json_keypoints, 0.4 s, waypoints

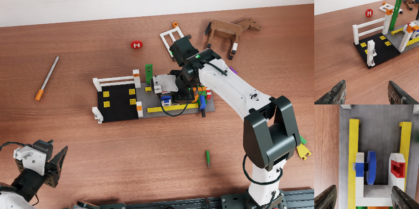R 363 -25 95, 0 32 -95, 100 6 2, 55. L 190 308 218, 80 -40 -45, -44 -90 1, 40. Camera 49 61 910, 33 -4 -94, -8 -100 1
{"right": {"points": [363.0, -63.5, 208.4, 325.7, -27.4, 93.9, 400.5, -22.5, 95.6]}, "left": {"points": [94.1, 355.4, 272.1, 176.8, 280.9, 218.3, 203.2, 334.3, 217.9]}}

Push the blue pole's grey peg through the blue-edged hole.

{"right": {"points": [362.5, -55.0, 186.3, 322.5, -20.1, 72.1, 398.6, -15.3, 72.4]}, "left": {"points": [94.1, 355.4, 272.1, 176.8, 280.8, 218.3, 203.2, 334.3, 217.9]}}
